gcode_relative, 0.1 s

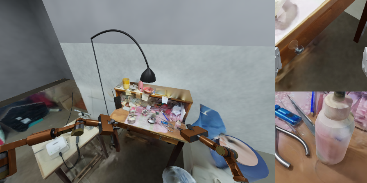R 542 -384 234, 86 22 -46, 26 -97 2, 84. L 548 168 247, 36 -70 -62, -91 -41 -7, 48. Base. Camera 68 -2 875, 85 0 -52, 0 -100 0

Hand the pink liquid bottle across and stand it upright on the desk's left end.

T1 G91 G1 X2.7 Y-5.0 Z-0.2 A0.9 B-1.4 C-1.3 S84.0
